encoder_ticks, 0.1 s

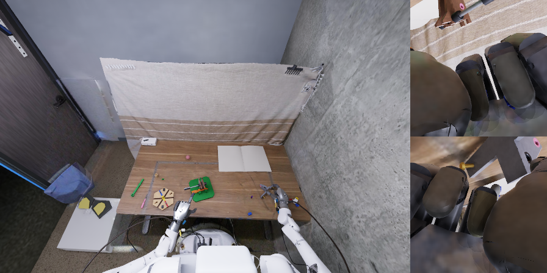R joints -85 -58 3 -100 13 -13 -21, 519 -466 73, 66 45 -61, -56 83 -1, 46, tips -17 -139 238, -15 -193 238, 4 -138 136, 28 -137 128, 36 -151 114. L joints 91 69 29 -138 47 35 42, 384 133 179, 63 -36 -69, 76 12 63, 92, tips -67 119 222, -69 224 220, -24 140 124, -1 144 121, 16 150 113. Camera -42 73 1317, 67 -2 -74, -2 -100 1
1079,1388,2086,914,2191,1904,1812,46,-17,-139,238,-15,-193,238,4,-138,136,28,-137,128,36,-151,114,3088,2835,2374,478,2584,2445,2525,92,-67,119,222,-69,224,220,-24,140,124,-1,144,121,16,150,113

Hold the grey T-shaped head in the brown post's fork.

1101,1391,2067,925,2185,1903,1813,46,-17,-139,238,-15,-193,238,4,-138,136,28,-137,128,36,-151,114,3088,2835,2374,478,2584,2445,2525,94,-67,119,222,-68,223,220,-24,140,124,-1,144,121,16,150,113
